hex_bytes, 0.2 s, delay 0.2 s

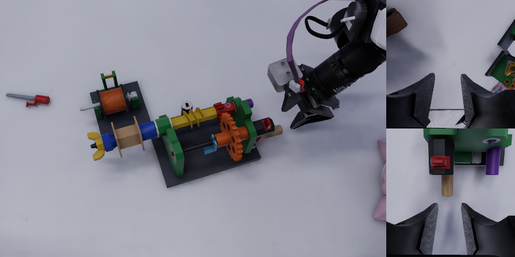R 214 624 365, -60 77 -20, -34 -2 94, 32. L -355 644 159, 27 75 60, 37 -66 66, 36. Camera 706, 5 88 47, 100 -5 0

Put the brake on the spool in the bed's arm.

800800800800800800A298227B97D788A83464494F
